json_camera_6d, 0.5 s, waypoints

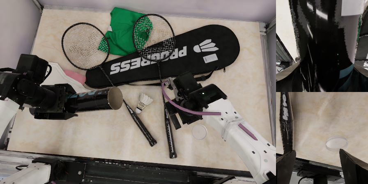R 187 109 690, 0 25 97, 92 -38 10, 78. L -226 47 618, 16 26 95, 2 -96 26, 62. Camera 776, -1 -26 -97
{"right": {"position": [0.187, 0.109, 0.690], "rotation": [-0.394, -0.891, 0.226, 0.919, -0.382, 0.099], "gripper": 0.078}, "left": {"position": [-0.226, 0.047, 0.618], "rotation": [-0.987, 0.026, 0.158, 0.017, -0.965, 0.263], "gripper": 0.062}}

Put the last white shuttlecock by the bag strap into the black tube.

{"right": {"position": [0.064, 0.057, 0.705], "rotation": [0.313, -0.909, 0.276, 0.950, 0.301, -0.084], "gripper": 0.078}, "left": {"position": [-0.226, 0.047, 0.618], "rotation": [-0.987, 0.026, 0.158, 0.017, -0.965, 0.263], "gripper": 0.020}}
